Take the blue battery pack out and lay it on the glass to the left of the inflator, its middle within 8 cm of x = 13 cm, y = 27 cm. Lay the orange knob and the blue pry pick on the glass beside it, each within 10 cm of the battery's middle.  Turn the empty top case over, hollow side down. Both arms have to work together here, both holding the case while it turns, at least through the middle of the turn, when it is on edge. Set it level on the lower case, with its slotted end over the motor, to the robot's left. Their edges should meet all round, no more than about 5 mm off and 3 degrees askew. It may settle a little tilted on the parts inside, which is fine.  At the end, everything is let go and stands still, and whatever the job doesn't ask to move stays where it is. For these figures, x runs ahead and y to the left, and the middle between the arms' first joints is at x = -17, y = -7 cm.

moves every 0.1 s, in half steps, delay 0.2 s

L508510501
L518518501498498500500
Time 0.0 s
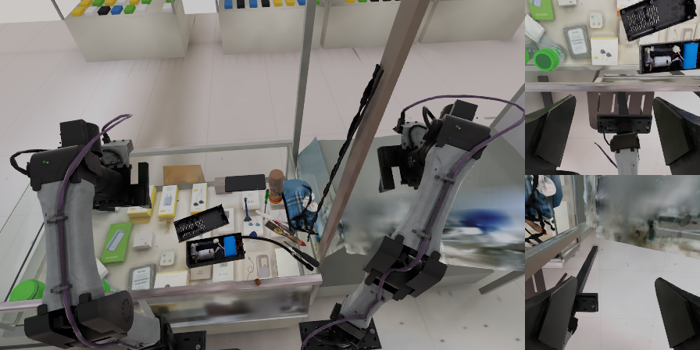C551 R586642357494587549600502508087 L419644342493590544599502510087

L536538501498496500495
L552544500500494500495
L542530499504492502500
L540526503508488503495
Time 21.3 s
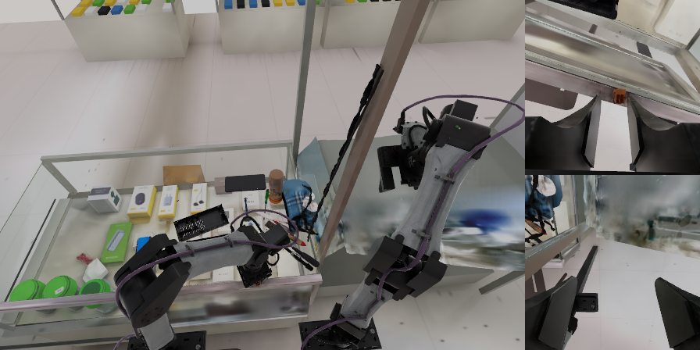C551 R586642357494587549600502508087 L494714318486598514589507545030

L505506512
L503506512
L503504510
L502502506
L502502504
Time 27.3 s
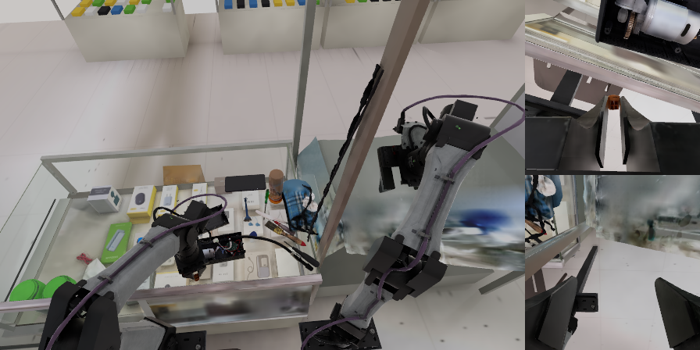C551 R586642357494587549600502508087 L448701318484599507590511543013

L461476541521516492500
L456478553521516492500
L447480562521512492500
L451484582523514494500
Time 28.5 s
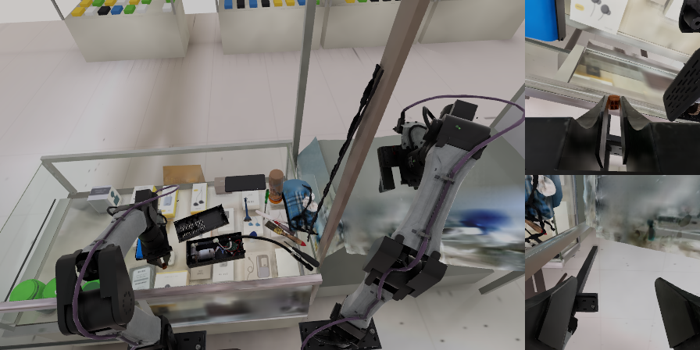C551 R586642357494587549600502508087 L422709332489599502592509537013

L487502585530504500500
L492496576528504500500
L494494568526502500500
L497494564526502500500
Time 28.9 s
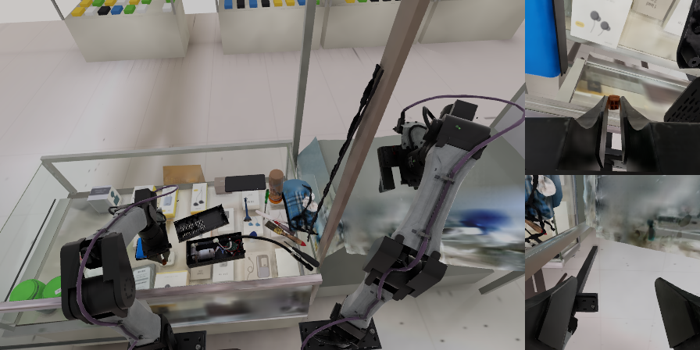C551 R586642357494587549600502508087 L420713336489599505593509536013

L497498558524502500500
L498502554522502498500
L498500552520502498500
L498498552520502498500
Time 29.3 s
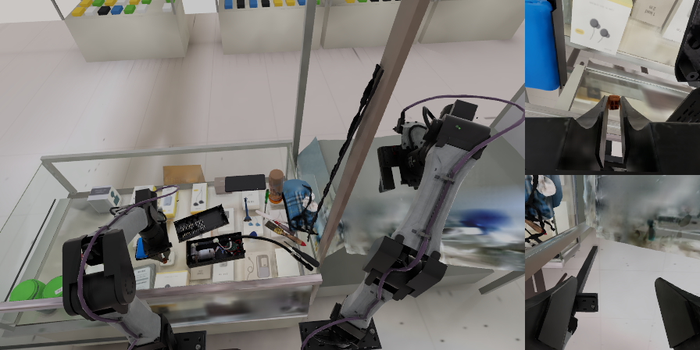C551 R586642357494587549600502508087 L420715337489599507593508536013

L498500552520502500500
L498500552520502500500
L498500552520502500500
L498500552520502500515
L498500552520502500515
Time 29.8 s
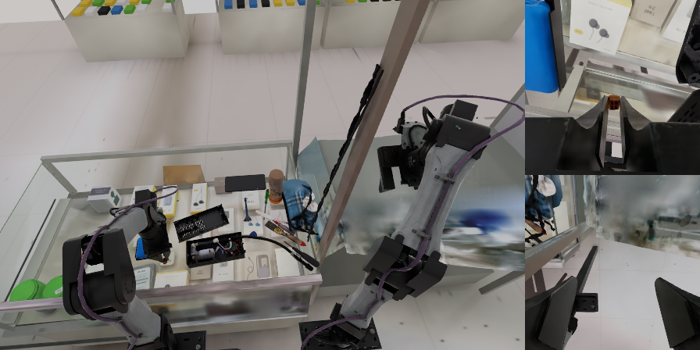C551 R586642357494587549600502508087 L420715337489599507593507536013

L500500552520500500511
L508500555522500498500
L508500555522500498500
L508500555522500498500
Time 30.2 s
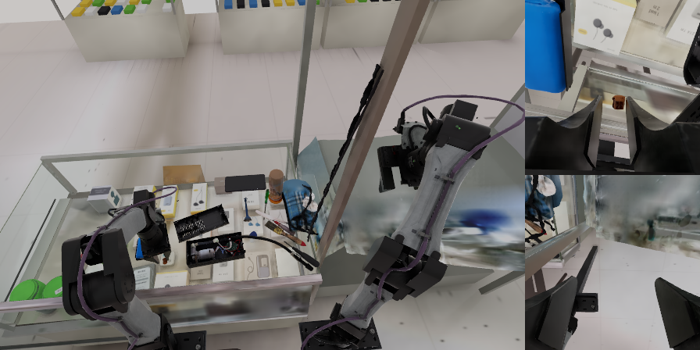C551 R586642357494587549600502508087 L418715337488599506593509536026

L508500555522500498500
L508500555522500498500
L508500555522500498500
L508500555522500498500
L506500555522500498500
L508500555522500498500
L508500555522500498500
L508500555522500498500
L506500555522500498500
L506500555522500498500
L508500555522500498500
L508500555522500498500
L508500555522500498500
L500500500500500500500
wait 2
L503500506
L505490506
L505480506
L505456506
L507432507
L508398521508502501500
L507368541516502501500
L526362548522504502500
L545372544518506501500
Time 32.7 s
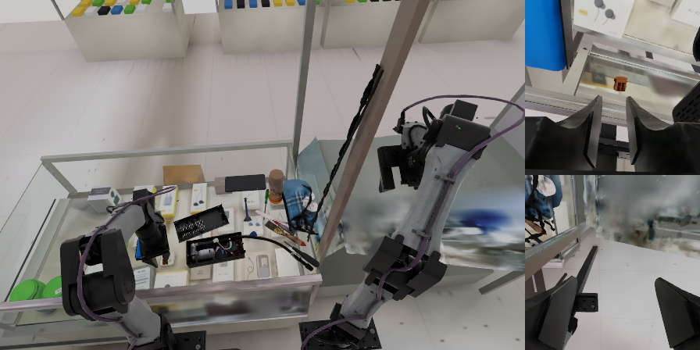C551 R586642357494587549600502508087 L419708334490599499593510535027

L573400536514510499509
L585420537514510499509
L579436537514506499505
L581444543516504497500
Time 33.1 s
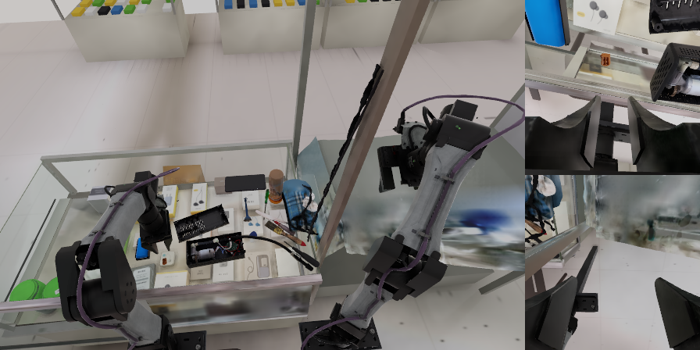C551 R586642357494587549600502508087 L427695337490599502595509528035

L584452551518504497500
L592460554516506497500
L596468554516506497500
L596470554516506495500
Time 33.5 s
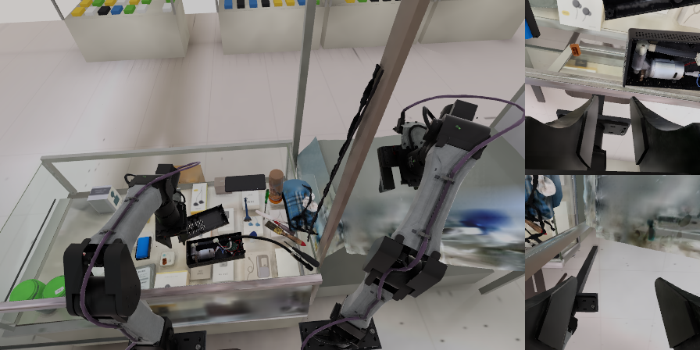C551 R586642357494587549600502508087 L439692340490599503597509522035

L596470554516504495500
L598470556516506495500
L602470557516506495500
L602470555517506493500
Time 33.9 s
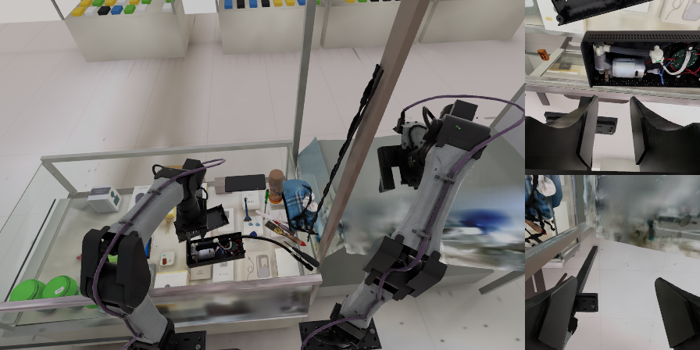C551 R586642357494587549600502508087 L452692344491600504598508515035

L602470553517506493500
L602472551517506493500
L602472549517506493500
L603482547515506493500
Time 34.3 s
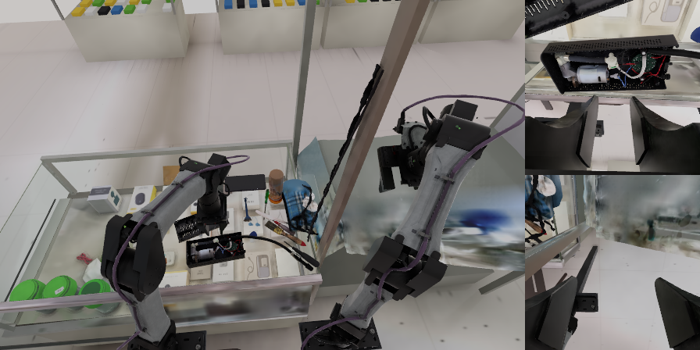C551 R586642357494587549600502508087 L466692349492600505599507509035

L603490547515506493500
L585490539515504493500
L575502536515504493500
L565506535515502491500
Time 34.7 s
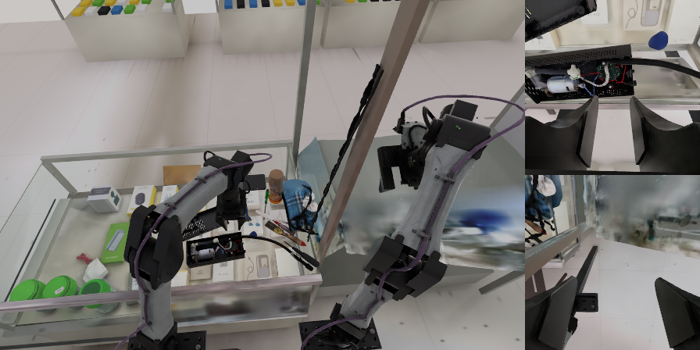C551 R586642357494587549600502508087 L479694353493600506600507503035

L565510539517502491500
L559500541519500490500
L557498543521500488500
L553494544523500488500
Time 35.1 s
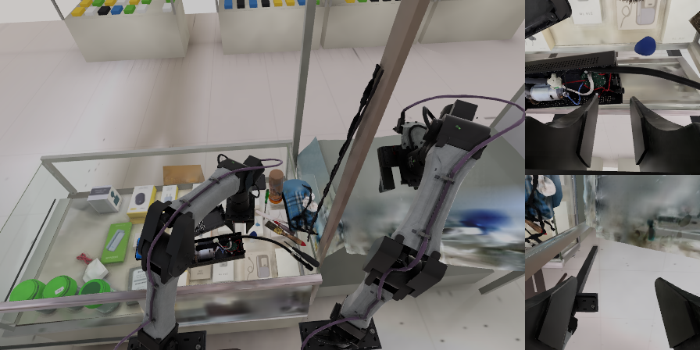C551 R586642357494587549600502508087 L483700353491600503600509501035

L551498544523500488500
L549502540521500490500
L545504536519500490500
L542502532517500491500
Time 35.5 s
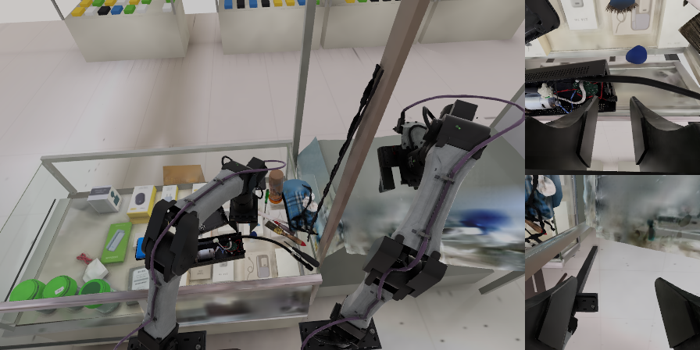C551 R586642357494587549600502508087 L485702355493600505600507501035

L540502529515500491500
L540504527515500491500
L542504528515500491500
L540500525515500491500
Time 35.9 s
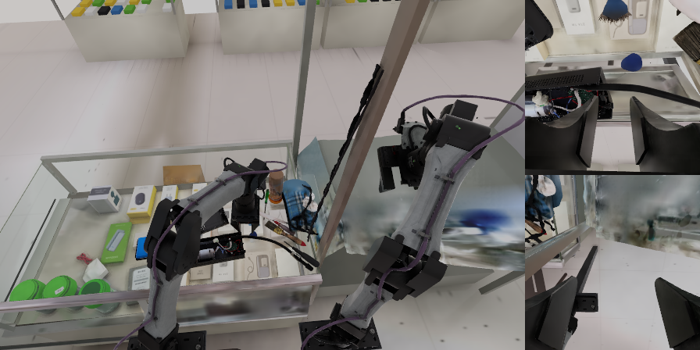C551 R586642357494587549600502508087 L486704355493600506600507501035

L538494527515500491500
L536490525515498491500
L536490525515498491500
L536490525515498491500
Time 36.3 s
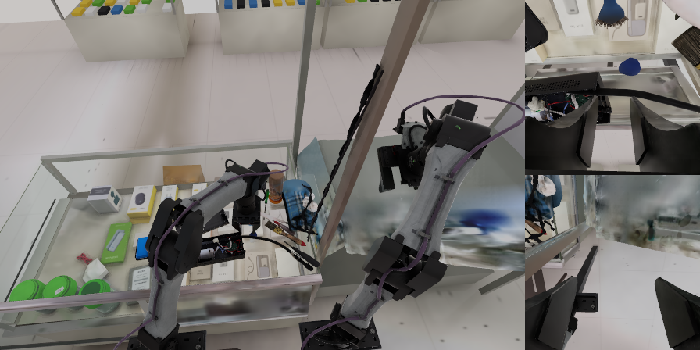C551 R586642357494587549600502508087 L487705356493600506600507501035

L534490525515500491500
L530490523513500493500
L520490520510500495500
L513488517508498497500
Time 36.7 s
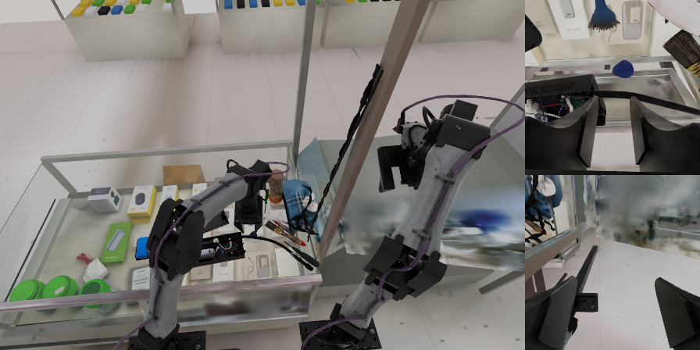C551 R586642357494587549600502508087 L489705357495599509600505501035

L507490513506500498500
L505492508
L502496502
hold
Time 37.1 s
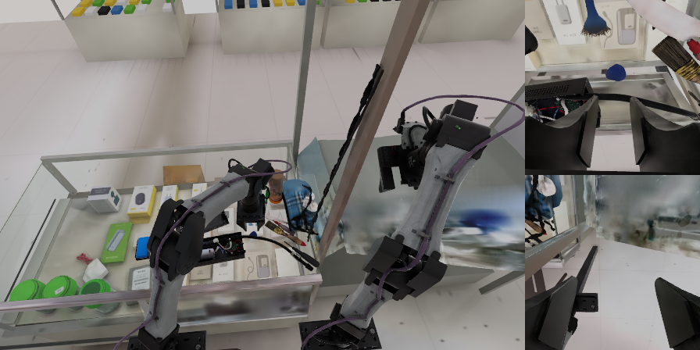C551 R586642357494587549600502508087 L491704358496599512600504502035

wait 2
L500506502
L501512508
L503524514498500500507
L504534520500500500507
L501526516
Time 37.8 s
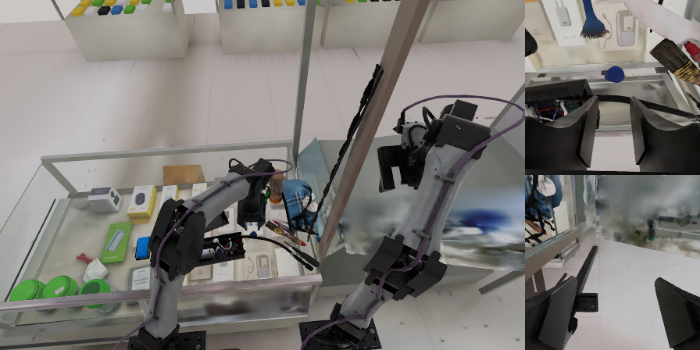C551 R586642357494587549600502508087 L491705359496599512600504502038

L499524510
L498522506
L496526502
L491532493
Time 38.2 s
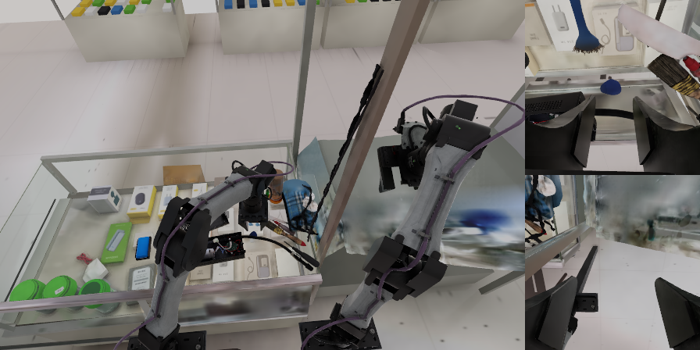C551 R586642357494587549600502508087 L493709361496599513600504502042

L489534489
L489534487
L489530489
L489530487
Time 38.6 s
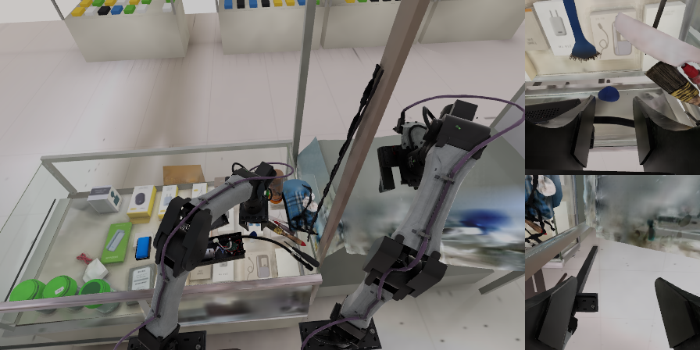C551 R586642357494587549600502508087 L493711361497599514600503502042

L489530487
L491524487
L491520487
L491518489
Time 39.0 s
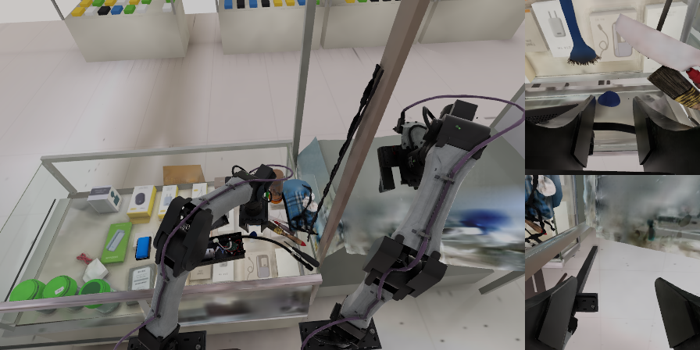C551 R586642357494587549600502508087 L492714361497599514600503502042

L491516487
L489516487494500502500
L489518485494500502500
L491514487
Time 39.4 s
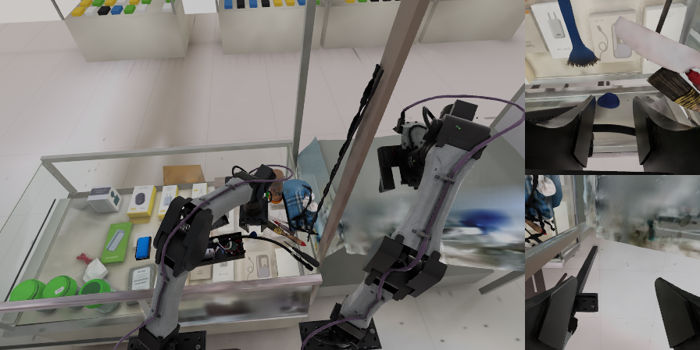C551 R586642357494587549600502508087 L492714361497599514600503502042

L495508494
L498504498
L498504498
L498504498
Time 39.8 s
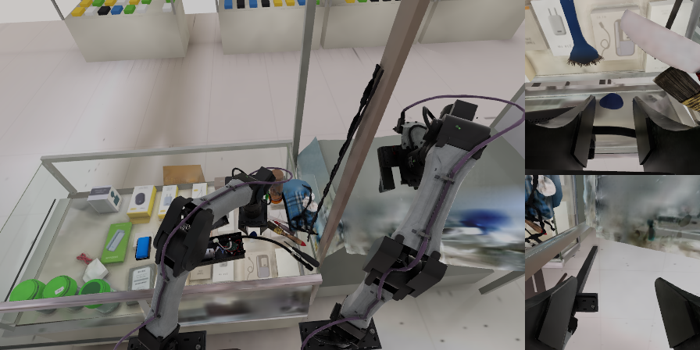C551 R586642357494587549600502508087 L492715360496599513600504502042

L498504498
L498504498
L498504498
L498504496
L500504496
L500504496
L498504496
L498504496498500502494
L498504496498500502494
L500504496498500500489
L498504498498500500489
L498502498498500500489
L500504496498500500489
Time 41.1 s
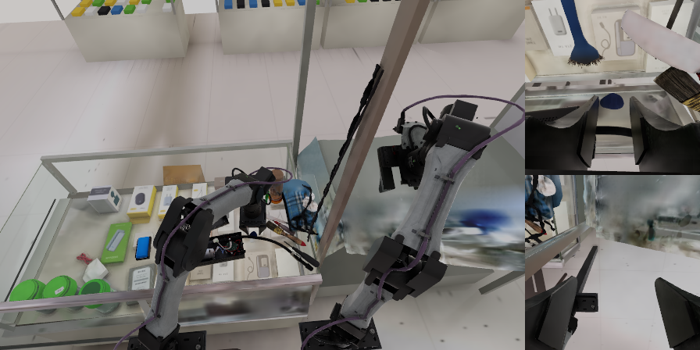C551 R586642357494587549600502508087 L492715360496599513600504502029

L500504496498500502489
L500504496498500502489
L498502498498500500494
L498502498498500500494
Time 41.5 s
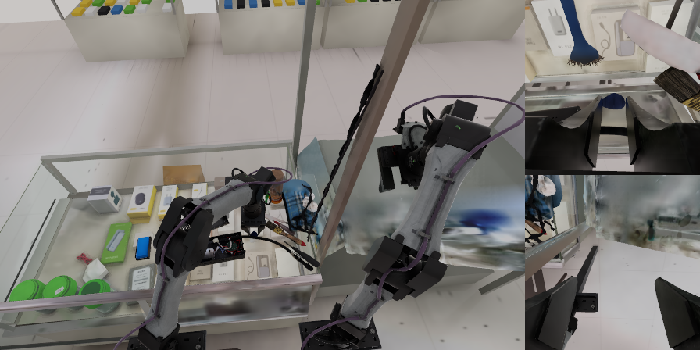C551 R586642357494587549600502508087 L492715360496599513600504502026

L498504498498500502494
L500504496498500502504
L500502496
hold
L502500504
L505496506
L505492510
L505490512
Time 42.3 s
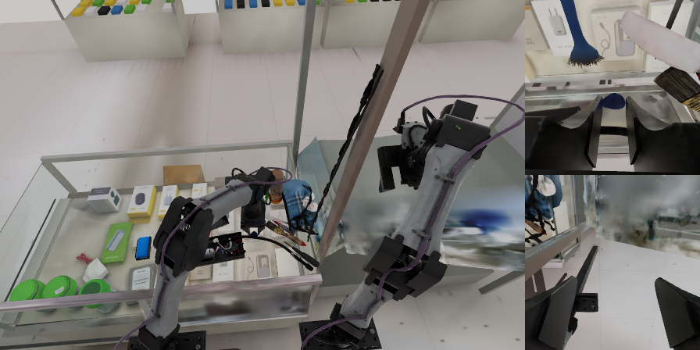C551 R586642357494587549600502508087 L492715360496599513600504502026

L505484516
L506480521
L506476519
L507472517504500496500
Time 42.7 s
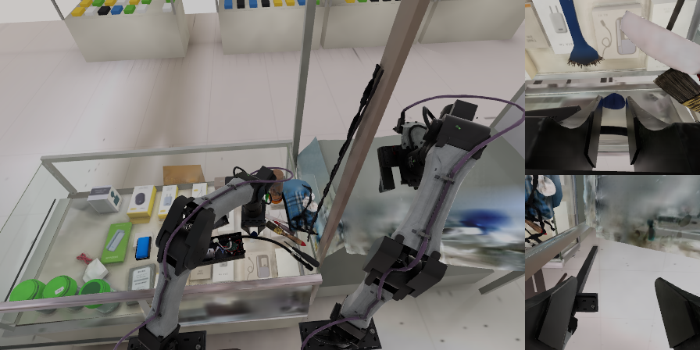C551 R586642357494587549600502508087 L492715360494599511600505501026

L505474514506500497500
L505472514506500497500
L505472514506500497500
L505472514506500497500
L505472514506500497500
L505474514506500497500
L505474514506500497500
L503476512
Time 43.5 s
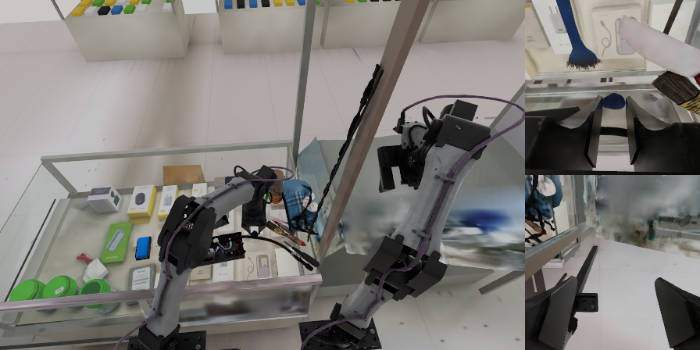C551 R586642357494587549600502508087 L492715361495599511600505501026

L500482506
L496486502
L496488502
L498488502
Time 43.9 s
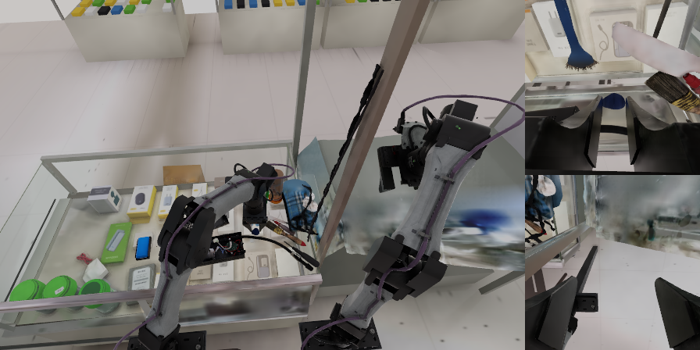C551 R586642357494587549600502508087 L493713362496599512600504501026

L498488502
L500490502
L502490502
L502490502
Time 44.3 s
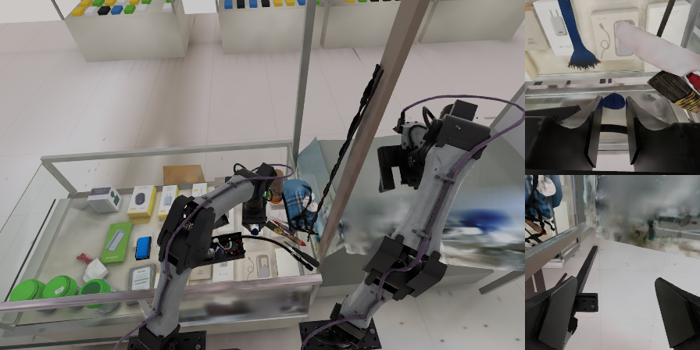C551 R586642357494587549600502508087 L492713362495599512600505501026

L502490502
L502492502
L500496502
hold
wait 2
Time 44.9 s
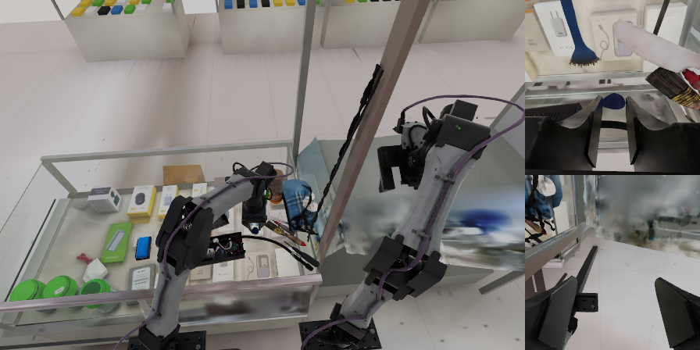C551 R586642357494587549600502508087 L493712362496599513600504501026

R498498494502502500494 L502498502
R497494486502504498494 L503492506
R492490471506510498489 L503476506
R487480457510514497489 L504464504
R479470438519520494489 L500448500
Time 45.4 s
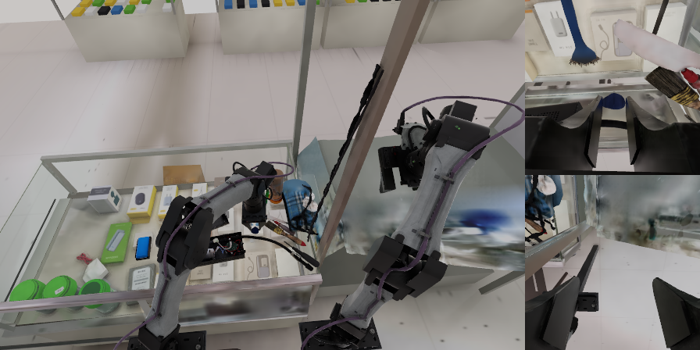C551 R586644356494587548600503508079 L493710363497599514600503501026

R474464430523524492489 L494432498
R464470427525524492489 L485428511
R462476431525524492489 L472434520
R470486447521520494489 L466454517494500503500
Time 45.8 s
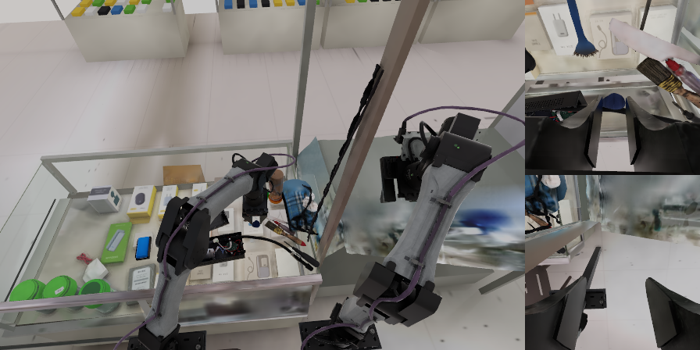C551 R580640344500583555600500500062 L494700365498599516600502501026

R466492453518518495489 L449482516490502505500
R461498457518514495489 L439502513485504507500
R457502458516512495489 L437514515485504507500
R451500460516504495489 L429520506488504505500
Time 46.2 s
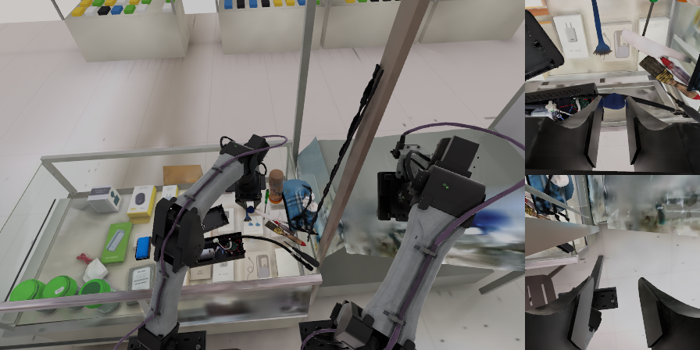C551 R572639334505578562600499493046 L487690371498598518600501503026

R449500462516500497489 L426530496488504505500
R449506464516500499491 L421532483488506503500
R450510468514496501495 L421516485494506500500
R452510470512492501500 L422500492502506496500
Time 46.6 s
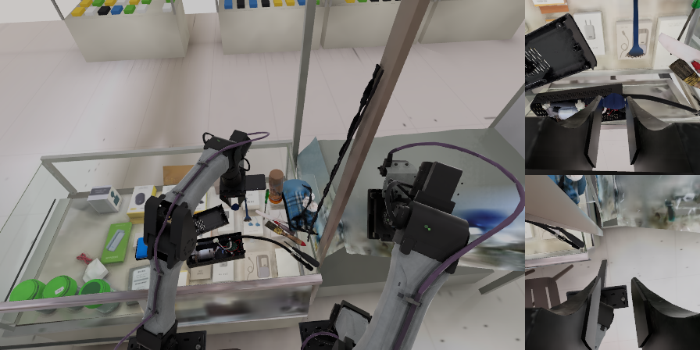C551 R562640326503573568600499496031 L473692371494599511600505503026

R454508472510492503500 L424496496506506497500
R473506484506496502500 L454502500506506497500
R477508486504496502500 L454510500504506496500
R477510484502494502500 L448516500502506496500
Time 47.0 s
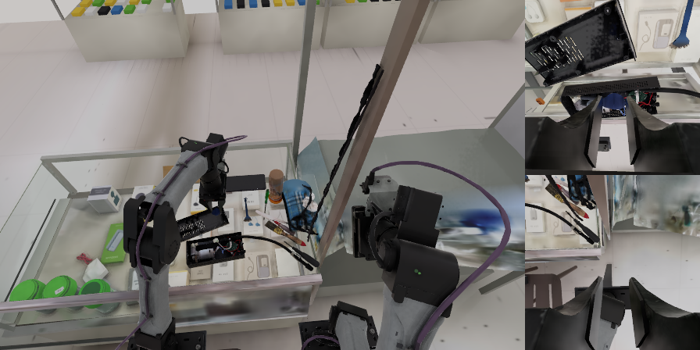C551 R552641320494570572600501507030 L459690368494599511600505504026

R466512477502486504500 L428516494
R477506482504494504500 L446510500
R481508486500494504500 L448508500504506498500
R477512490496492504500 L446510498504508498500
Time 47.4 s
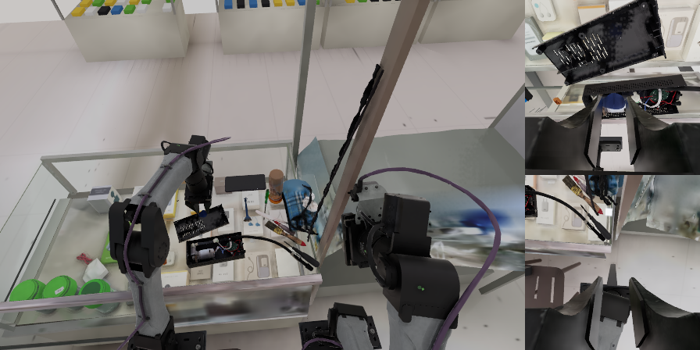C551 R547642317486569571599503516030 L447691367495599510600505505026

R469514489492486503500 L432514494502508498500
R483512491494494503500 L446512500
R486512499492498501500 L444514501
R480514504490496501500 L444518501502506496500
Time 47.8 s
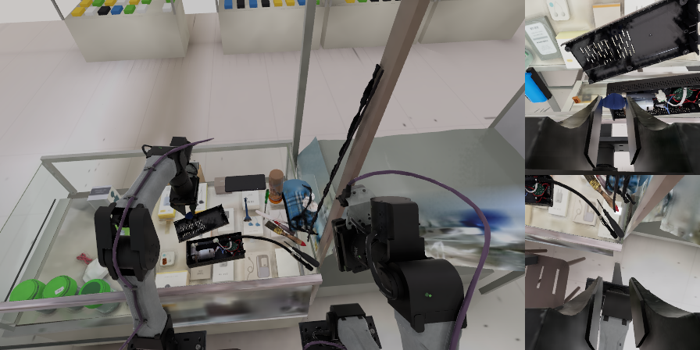C551 R541643315476570567596505529030 L436691365494599511600505504026

R467518507486490501500 L430520498500506496500
R479516510488496501500 L446518502
R474518522486500499500 L448526502502506498500
R461516529484496497500 L450538502502508496500
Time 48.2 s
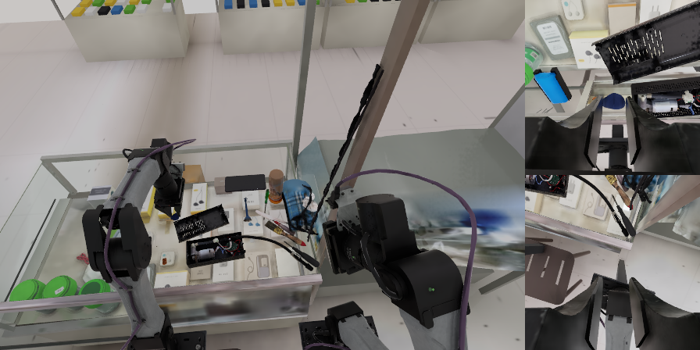C551 R536644315469573561593508537030 L425691365495599511600505505026

R453516530486492497500 L450542500500508496500
R444516542486496495500 L448554504
R436512547490500495500 L455570506502506498500
R436506547494500498500 L469580508500506496500
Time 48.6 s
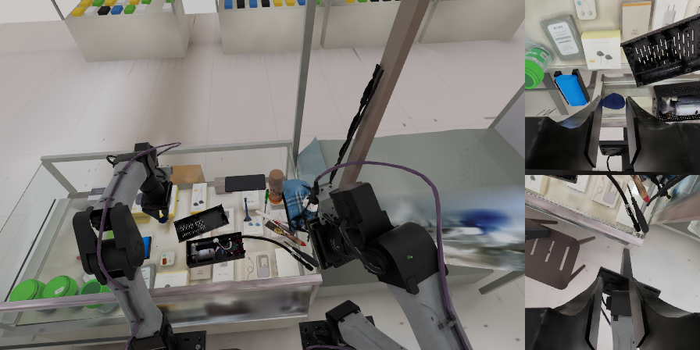C551 R529648317467581549590511542030 L416694363495599512600505504026

R431504555498504498500 L479584508500506496500
R429500556502506498500 L485586513
R423502558502504498500 L489594511
R446494546506506500500 L495580510496504496500
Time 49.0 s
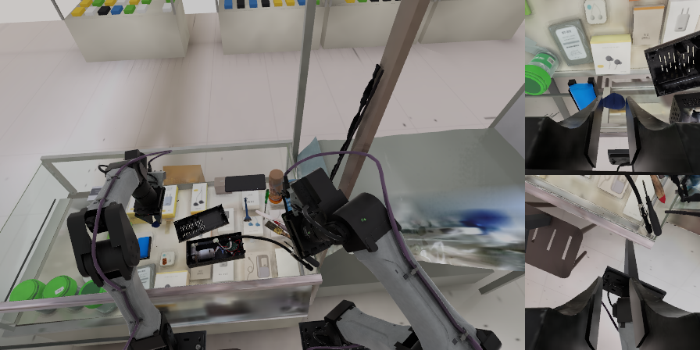C551 R518654322470588538588510546030 L410701363495599514600505503026

R448496548506508500500 L497572508496502496500
R442500551506508500500 L502566506
R427506558504506498500 L504568504494500496500
R442506549504506498500 L506564500492500495500
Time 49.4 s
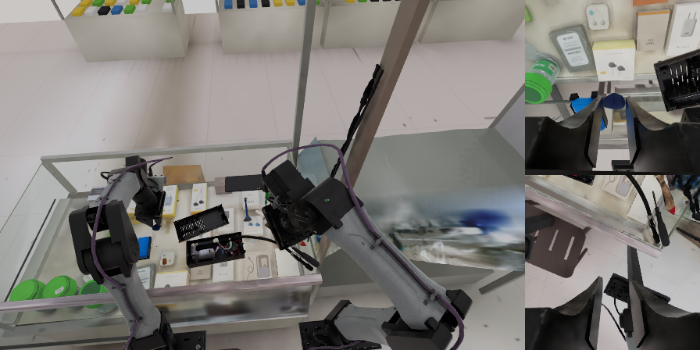C551 R509656328472590535588509546030 L409706364494599515600505502026

R446508550506508498500 L506558498492500495500
R443508554506508498500 L506554497494500496500
R431512563506508498500 L506552497494500496500
R446512552506506498500 L506550497492500495500
